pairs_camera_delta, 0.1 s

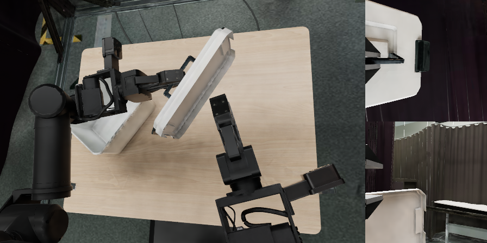R 64 -22 442, -25 -93 28, 28 20 94, 37. L -10 -96 585, 96 -19 -22, -24 -10 -97, 9. Camera 811, -26 -21 -94

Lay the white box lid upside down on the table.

R: position x=-14 y=-7 z=+5 rotation rx=-0.4 ry=-0.8 rz=+0.7 grip=-1 | L: position x=-3 y=-2 z=-3 rotation rx=-2.9 ry=+0.7 rz=-1.0 grip=-9
